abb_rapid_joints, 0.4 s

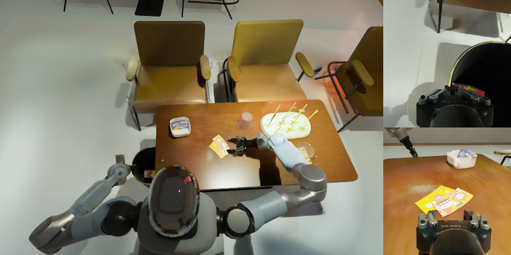R joints -149 -25 84 72 68 24 -61, 476 -259 604, 11 84 -53, 99 -13 0, 67. L joints 91 -28 -33 -128 -102 34 -53, 339 333 503, 43 1 -90, 18 -98 8, 4. Camera -80 -41 1778, 50 1 -87, 5 -100 2
T_ROB_R: MoveAbsJ [-149.2,-24.9,84.2,72.4,68.2,23.6,-61.0], vmax, fine, tool0;
T_ROB_R: g_MoveTo 66.8;
T_ROB_L: MoveAbsJ [90.9,-28.3,-32.8,-127.9,-102.2,34.5,-53.2], vmax, fine, tool0;
T_ROB_L: g_MoveTo 4.0;

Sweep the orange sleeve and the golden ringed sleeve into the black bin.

T_ROB_R: MoveAbsJ [-149.8,-29.6,84.8,69.6,68.3,25.3,-64.4], vmax, fine, tool0;
T_ROB_R: g_MoveTo 65.9;
T_ROB_L: g_MoveTo 0.0;
